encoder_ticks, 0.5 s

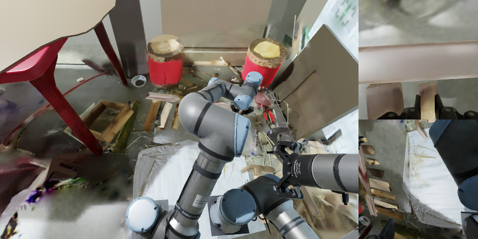R joints -70 -14 -115 -114 98 121, 75 -243 434, 37 29 -88, -92 21 -32, 88. L joints -124 -137 -74 -59 90 -14, 539 -360 34, 0 1 -100, -36 -93 0, 20. Camera -101 29 1006, 55 -2 -84, -7 -100 -2
1255,1887,738,755,3168,3422,88,634,489,1202,1377,3076,1894,20

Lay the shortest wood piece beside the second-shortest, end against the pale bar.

1255,1887,738,755,3168,3422,88,637,474,1198,1400,3072,1897,35
